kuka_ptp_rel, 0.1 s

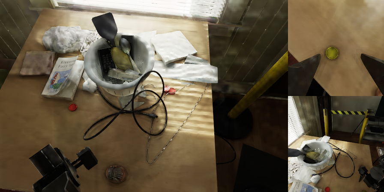R joints 47 99 47 -10 2 2, 253 266 40, 33 31 -89, 70 -71 1, 85. Camera 152 2 765, 49 6 -87, 12 -99 0

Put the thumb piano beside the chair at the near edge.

PTP_REL {A1 -3.91, A2 -5.70, A3 -5.21, A4 0.11, A5 3.06, A6 4.73}
GRIP(85.6)
